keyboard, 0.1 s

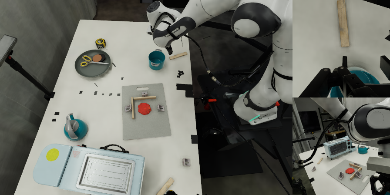R 146 797 786, 33 94 12, 30 2 -95, 58. Camera 930, 0 88 48, 100 0 0

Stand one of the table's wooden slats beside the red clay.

> d5 f10 w8
